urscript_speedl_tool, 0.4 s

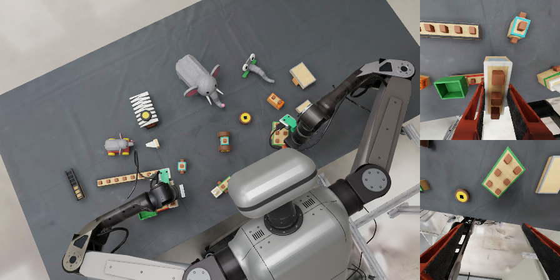R 303 1116 219, 1 99 -12, 79 6 60, 98. L -145 1178 46, 0 100 8, 98 -1 21, 31. Camera 1281, 0 98 21, 100 0 0

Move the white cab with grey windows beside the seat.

speedl(in_tool([0.000, 0.000, 0.000, 0.00, 0.00, 0.00]), a=5) # right
rq_move(2) # right
speedl(in_tool([-0.037, -0.032, 0.012, 0.01, -0.07, -0.11]), a=5) # left
rq_move(208) # left
